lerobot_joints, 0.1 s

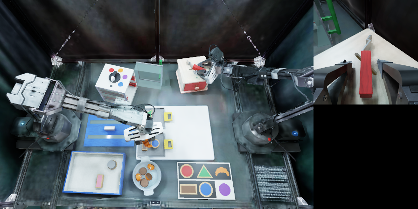R joints -63 -6 55 -61 -32 41, 297 -204 125, 45 74 -50, 85 -52 0, 36. L joints -6 19 3 0 68 -112, -64 46 98, 0 0 -100, -25 97 0, 25. Camera -255 -14 878, 42 1 -91, 1 -100 -1
{"right_j1.pos": -63.0, "right_j2.pos": -5.8, "right_j3.pos": 55.3, "right_j4.pos": -60.5, "right_j5.pos": -31.8, "right_j6.pos": 40.7, "right_grip.pos": 58, "left_j1.pos": -6.3, "left_j2.pos": 18.5, "left_j3.pos": 2.8, "left_j4.pos": 0.3, "left_j5.pos": 68.0, "left_j6.pos": -112.3, "left_grip.pos": 41}

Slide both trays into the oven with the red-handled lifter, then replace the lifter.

{"right_j1.pos": -63.0, "right_j2.pos": -5.8, "right_j3.pos": 55.4, "right_j4.pos": -60.4, "right_j5.pos": -31.8, "right_j6.pos": 40.6, "right_grip.pos": 0, "left_j1.pos": -1.5, "left_j2.pos": 20.9, "left_j3.pos": -1.5, "left_j4.pos": 0.4, "left_j5.pos": 69.4, "left_j6.pos": -109.4, "left_grip.pos": 22}
